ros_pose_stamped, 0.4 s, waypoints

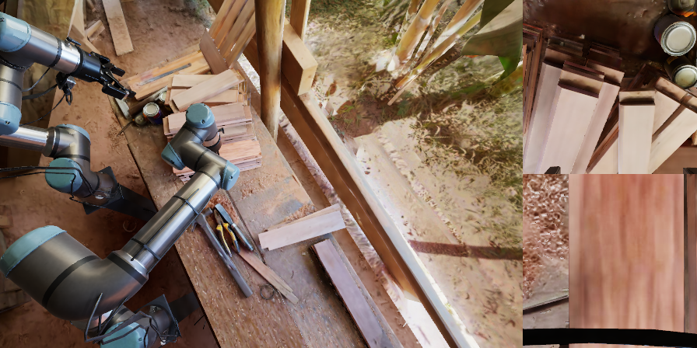R 516 121 144, -1 0 -100, 30 95 0, 72. L 375 367 402, 46 1 -89, 0 100 0, 88. Camera 481 -303 1100, 15 27 -95, 87 -50 0
right_pose: {position: {x: 0.5158, y: 0.1206, z: 0.1436}, orientation: {x: -0.152, y: -0.988, z: 0.002, w: 0.003}}
right_gripper: {position: 0.0723}
left_pose: {position: {x: 0.3752, y: 0.3667, z: 0.4023}, orientation: {x: -0.002, y: 0.971, z: 0.003, w: 0.239}}
left_gripper: {position: 0.0876}

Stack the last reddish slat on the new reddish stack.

right_pose: {position: {x: 0.5153, y: 0.1210, z: 0.1480}, orientation: {x: -0.152, y: -0.988, z: 0.002, w: 0.003}}
right_gripper: {position: 0.0873}
left_pose: {position: {x: 0.3752, y: 0.3668, z: 0.4023}, orientation: {x: -0.002, y: 0.971, z: 0.003, w: 0.239}}
